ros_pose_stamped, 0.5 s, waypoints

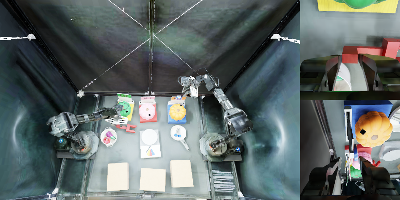R 329 -237 232, -3 51 -86, -100 0 4, 35. L 138 232 61, -1 3 -100, -10 -99 -3, 26. Camera -227 4 1244, 44 0 -90, 1 -100 1
right_pose: {position: {x: 0.3292, y: -0.2374, z: 0.2317}, orientation: {x: -0.677, y: 0.686, z: 0.199, w: 0.175}}
right_gripper: {position: 0.0351}
left_pose: {position: {x: 0.1380, y: 0.2320, z: 0.0609}, orientation: {x: -0.999, y: 0.049, z: 0.008, w: 0.013}}
left_gripper: {position: 0.0261}

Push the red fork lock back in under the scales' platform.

right_pose: {position: {x: 0.3292, y: -0.2374, z: 0.2316}, orientation: {x: -0.678, y: 0.686, z: 0.199, w: 0.175}}
right_gripper: {position: 0.0358}
left_pose: {position: {x: 0.1170, y: 0.1994, z: 0.0906}, orientation: {x: -0.994, y: 0.105, z: 0.003, w: 0.020}}
left_gripper: {position: 0.0099}
